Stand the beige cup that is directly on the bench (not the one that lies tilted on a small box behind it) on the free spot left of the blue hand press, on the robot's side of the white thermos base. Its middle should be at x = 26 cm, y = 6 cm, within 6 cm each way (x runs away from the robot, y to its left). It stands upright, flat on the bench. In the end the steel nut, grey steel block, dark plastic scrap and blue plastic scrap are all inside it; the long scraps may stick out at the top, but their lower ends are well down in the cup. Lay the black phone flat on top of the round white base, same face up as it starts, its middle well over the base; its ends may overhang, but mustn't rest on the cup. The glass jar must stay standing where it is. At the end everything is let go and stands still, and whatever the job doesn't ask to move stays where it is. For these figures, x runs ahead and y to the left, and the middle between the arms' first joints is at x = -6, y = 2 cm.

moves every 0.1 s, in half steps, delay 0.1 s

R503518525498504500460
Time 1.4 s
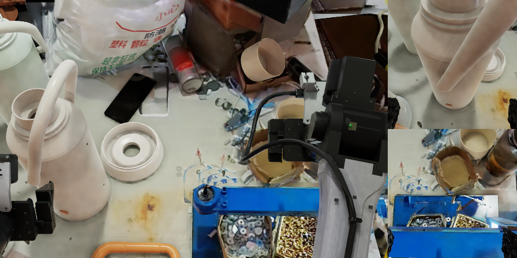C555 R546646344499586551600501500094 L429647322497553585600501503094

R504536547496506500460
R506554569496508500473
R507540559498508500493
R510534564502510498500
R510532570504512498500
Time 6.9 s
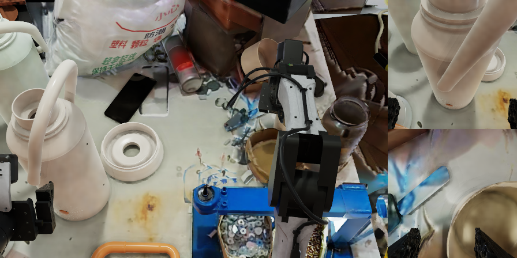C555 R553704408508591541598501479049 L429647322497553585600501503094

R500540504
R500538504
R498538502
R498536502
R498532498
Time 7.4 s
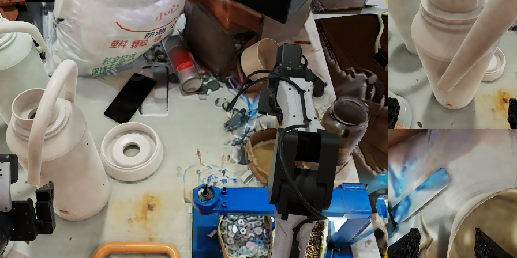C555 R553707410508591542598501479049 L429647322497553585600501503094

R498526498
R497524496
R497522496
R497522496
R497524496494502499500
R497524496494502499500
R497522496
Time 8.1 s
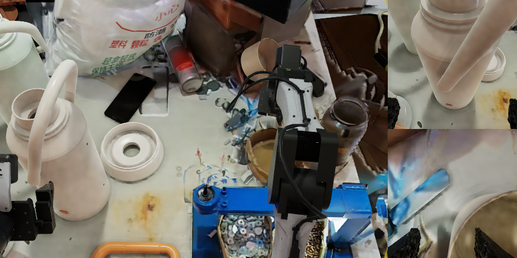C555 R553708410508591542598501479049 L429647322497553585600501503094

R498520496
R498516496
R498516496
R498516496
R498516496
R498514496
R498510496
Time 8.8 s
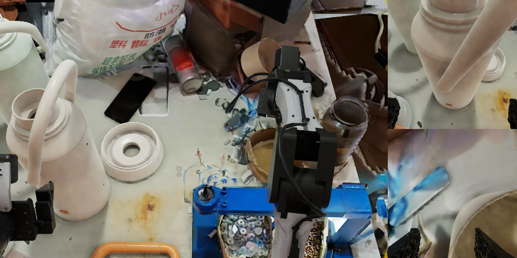C555 R553710410508591541598501478049 L429647322497553585600501503094

R498506496
R498502498
R500502498
hold
R500502498
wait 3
R500500498500500500494
R500498500500500500494
R500498500500500500488
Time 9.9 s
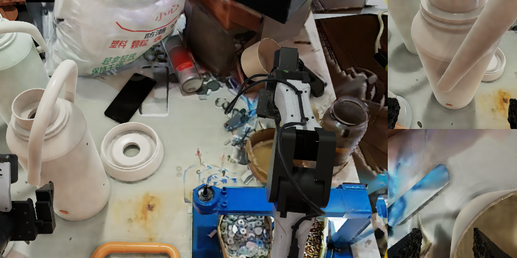C555 R553711410509591540598500478045 L429647322497553585600501503094

R500498500500500500488
R500498500500500500488
R500498500500500500488
R500498500500500500488
R500498500500500500488
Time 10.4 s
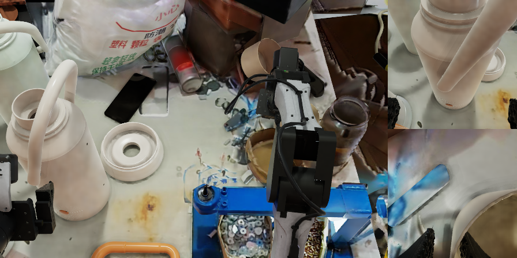C555 R553711410509591540598500478023 L429647322497553585600501503094

R500498500500500500489
R500498500500500500491
R494454501504500500494
R490410501508500501495
R486368502512500501495
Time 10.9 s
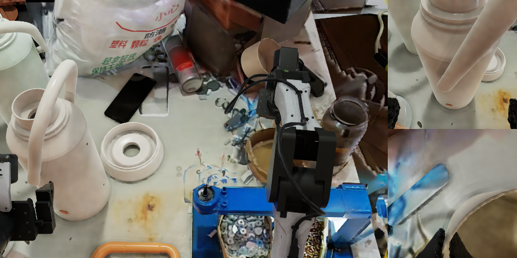C555 R553710410509591539598500478007 L429647322497553585600501503094

R484340502516498502495
R465330490514500502504
R446330477512500501500
R453368472508500501500
R436378462506500501500
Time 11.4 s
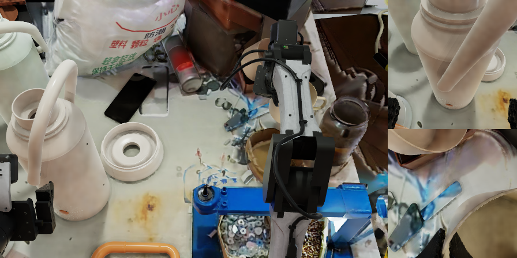C555 R547690412508589544598502479007 L429647322497553585600501503094

R429384453
R448418464502504498500
R469450474502502498500
R498482482498504498500
R516492486498506498500
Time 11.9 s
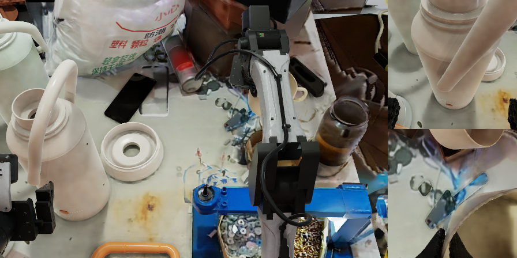C555 R533681409506590543598502481007 L429647322497553585600501503094

R517498490498506498500
R517502492
R517508494496504498500
R517512494
R514514498496502498500
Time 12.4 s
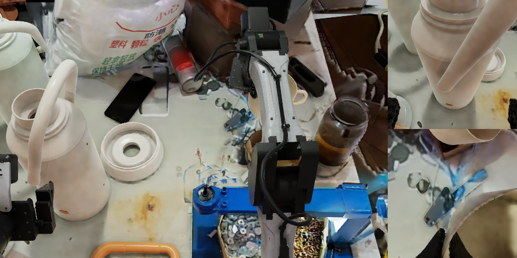C555 R534682408507591542598501480007 L429647322497553585600501503094

R514518500
R514518500
R514514498
R514510498
R514508498
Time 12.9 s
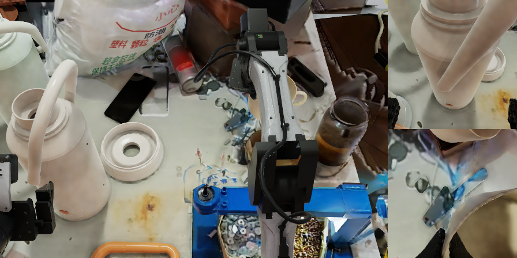C555 R534684408507591541598501480007 L429647322497553585600501503094

R514506498
R514504500
R514502500
R514502500
R514502500
R514502500
R514502500
R514502500
R514502500
R514502500
R514500502
R514500502
R514500502
R514500502
R490498483500496500500
R468498462500490500500
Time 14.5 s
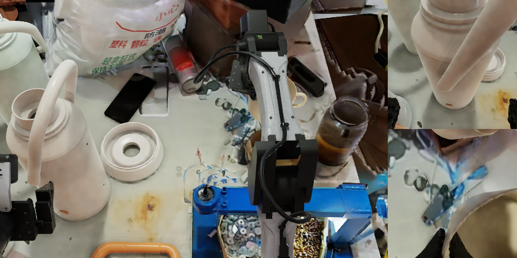C555 R534686408508592539598501480007 L429647322497553585600501503094

R448488445504484498500
R450448464516486500500
R439414474526482501500
R438414476528482503500
R435436458522480503500
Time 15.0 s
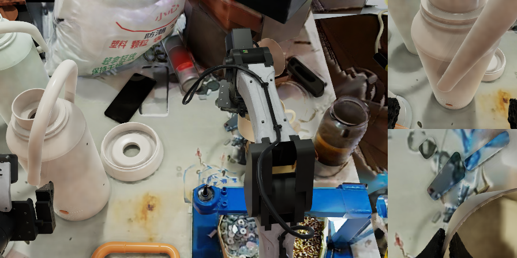C555 R526691397506594532599499486007 L429647322497553585600501503094

R448450465518484502500
R446452467518482502500
R444450467518482504500
R435450454518480504500
R444446465518484504500
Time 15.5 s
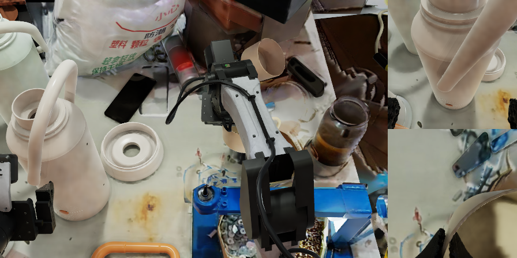C555 R515691388503594533600499496007 L429647322497553585600501503094

R442446465518484504500
R442452463518484504500
R436460448516482504500
R448458460516486504500
R450456464517486506500
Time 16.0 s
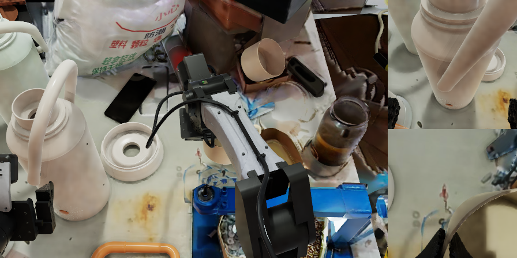C555 R503689377498594534600499509007 L429647322497553585600501503094

R450456464517488506500
R441462451515486506500
R448460462515488506500
R448460462515488508500
R448462462515488508500
